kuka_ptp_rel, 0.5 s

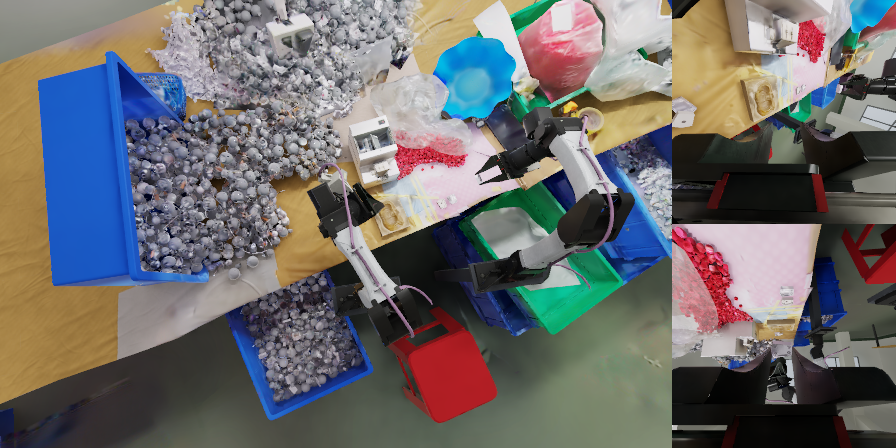R joints -8 104 82 -79 -26 70, 292 -162 147, -12 46 -88, -98 -18 4, 31. L joints 20 75 54 -53 48 -8, 250 181 167, 42 -63 -65, 16 -65 74, 44. Camera 67 323 1117, 16 -2 -99, -16 -99 0

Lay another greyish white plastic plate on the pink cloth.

R: PTP_REL {A1 0.25, A2 -2.25, A3 -3.33, A4 6.38, A5 12.36, A6 0.06}
R: GRIP(20.6)
L: PTP_REL {A1 2.70, A2 2.32, A3 3.02, A4 -2.85, A5 -12.14, A6 7.99}
L: GRIP(40.5)
